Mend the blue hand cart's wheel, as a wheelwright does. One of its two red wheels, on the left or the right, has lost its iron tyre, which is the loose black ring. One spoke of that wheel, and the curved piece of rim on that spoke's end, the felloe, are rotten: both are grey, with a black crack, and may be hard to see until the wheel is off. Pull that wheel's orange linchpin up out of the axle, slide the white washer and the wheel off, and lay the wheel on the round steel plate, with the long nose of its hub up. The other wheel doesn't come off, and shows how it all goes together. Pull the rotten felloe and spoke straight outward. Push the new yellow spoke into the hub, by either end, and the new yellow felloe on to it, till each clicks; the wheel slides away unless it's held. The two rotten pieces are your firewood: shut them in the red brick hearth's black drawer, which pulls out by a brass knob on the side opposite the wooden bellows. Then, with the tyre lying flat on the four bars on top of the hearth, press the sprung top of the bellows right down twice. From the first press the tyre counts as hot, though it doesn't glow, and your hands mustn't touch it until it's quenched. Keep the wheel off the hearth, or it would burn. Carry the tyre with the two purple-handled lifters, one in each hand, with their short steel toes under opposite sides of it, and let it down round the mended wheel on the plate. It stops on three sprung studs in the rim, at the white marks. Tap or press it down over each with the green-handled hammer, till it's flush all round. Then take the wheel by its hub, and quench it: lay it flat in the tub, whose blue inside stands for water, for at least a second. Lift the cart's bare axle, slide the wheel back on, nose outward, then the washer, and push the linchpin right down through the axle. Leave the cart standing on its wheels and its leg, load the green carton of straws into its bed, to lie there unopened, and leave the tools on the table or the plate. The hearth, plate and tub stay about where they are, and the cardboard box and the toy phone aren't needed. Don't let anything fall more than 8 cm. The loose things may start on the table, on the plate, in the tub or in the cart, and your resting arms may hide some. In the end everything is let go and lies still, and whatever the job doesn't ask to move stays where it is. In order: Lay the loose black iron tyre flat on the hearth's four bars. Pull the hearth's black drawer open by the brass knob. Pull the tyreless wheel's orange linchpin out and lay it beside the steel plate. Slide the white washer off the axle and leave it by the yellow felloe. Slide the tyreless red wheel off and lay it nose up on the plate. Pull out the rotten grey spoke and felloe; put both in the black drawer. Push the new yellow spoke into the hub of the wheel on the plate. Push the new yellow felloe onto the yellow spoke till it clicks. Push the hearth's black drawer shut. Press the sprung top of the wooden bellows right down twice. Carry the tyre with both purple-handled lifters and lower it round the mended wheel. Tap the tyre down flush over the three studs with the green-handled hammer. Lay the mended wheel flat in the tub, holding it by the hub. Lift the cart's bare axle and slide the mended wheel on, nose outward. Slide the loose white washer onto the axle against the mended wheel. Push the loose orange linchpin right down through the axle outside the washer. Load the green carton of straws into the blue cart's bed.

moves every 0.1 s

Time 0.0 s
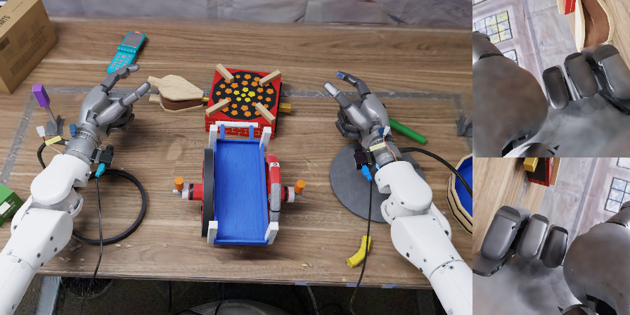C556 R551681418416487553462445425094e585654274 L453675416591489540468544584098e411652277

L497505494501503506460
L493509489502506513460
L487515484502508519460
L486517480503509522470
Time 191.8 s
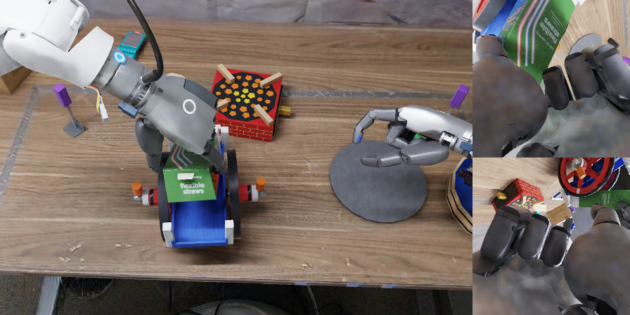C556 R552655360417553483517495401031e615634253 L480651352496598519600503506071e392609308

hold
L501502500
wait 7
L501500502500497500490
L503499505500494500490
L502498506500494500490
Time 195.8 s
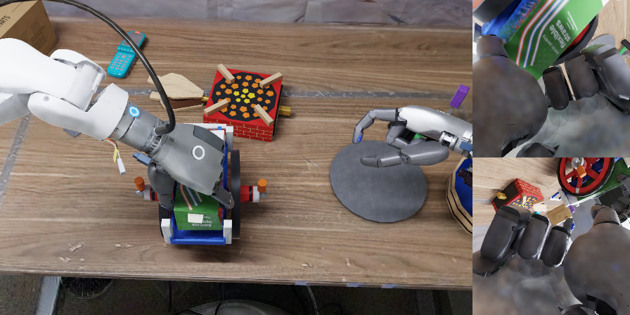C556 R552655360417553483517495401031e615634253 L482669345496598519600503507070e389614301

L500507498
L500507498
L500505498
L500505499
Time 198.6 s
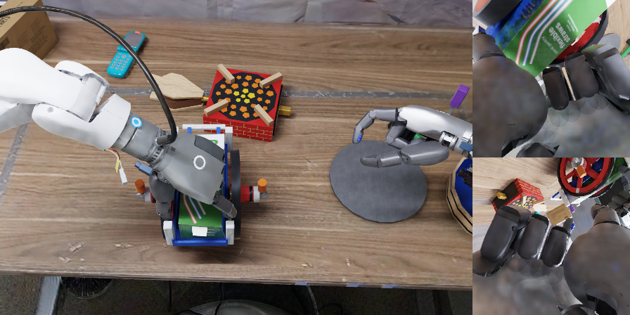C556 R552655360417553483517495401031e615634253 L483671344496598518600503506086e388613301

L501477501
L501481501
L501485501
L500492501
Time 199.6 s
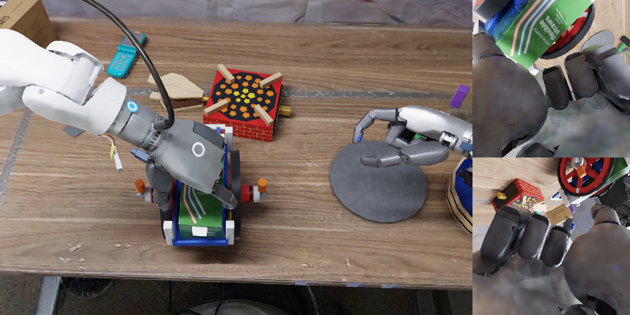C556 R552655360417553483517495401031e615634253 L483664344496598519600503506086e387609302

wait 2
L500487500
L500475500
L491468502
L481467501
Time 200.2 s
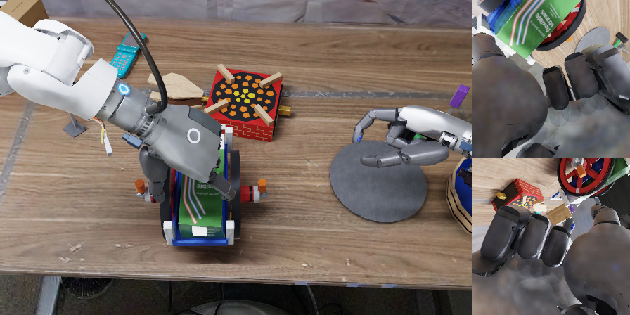C556 R552655360417553483517495401031e615634253 L481655343497598518600502505086e385604302

L470474500
L463480499
L461484498
L462484499
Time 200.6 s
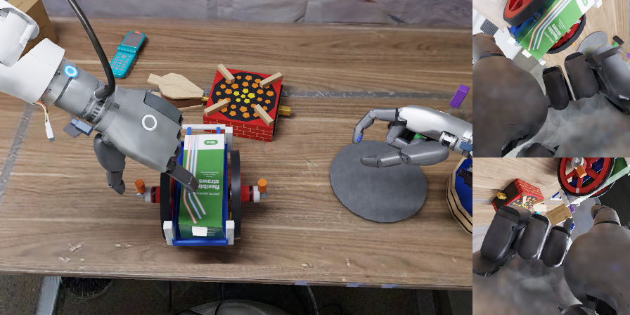C556 R552655360417553483517495401031e615634253 L467647342496598518600503505086e380597296

L467486499
L472488500
L480491500
L485493500
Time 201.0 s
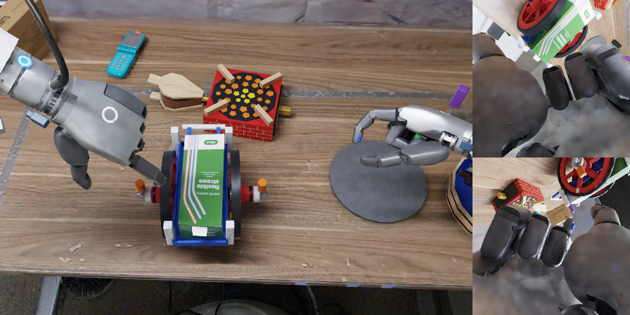C556 R552655360417553483517495401031e615634253 L456643341496598519600503505086e377593291

L492496500
L497498501
hold
hold
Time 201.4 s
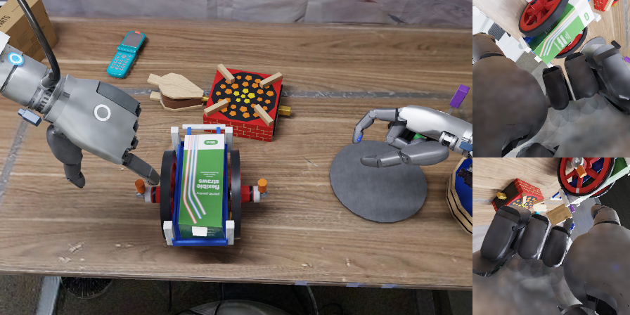C556 R552655360417553483517495401031e615634253 L455642342496598519600503506086e377592290

hold
hold
hold
hold
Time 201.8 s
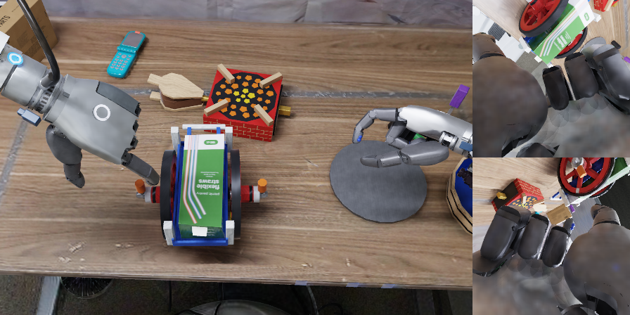C556 R552655360417553483517495401031e615634253 L455642342496598519600503506086e377592290

hold
hold
hold
hold
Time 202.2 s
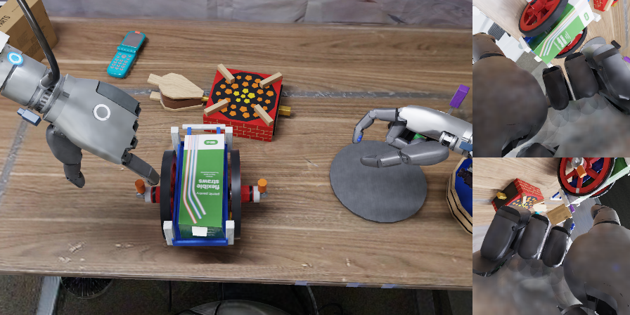C556 R552655360417553483517495401031e615634253 L455642342496598519600503506086e377592290

hold
hold
hold
hold
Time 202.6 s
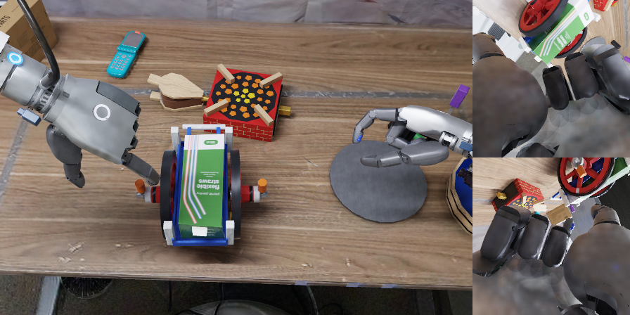C556 R552655360417553483517495401031e615634253 L455642342496598519600503506086e377592290

done
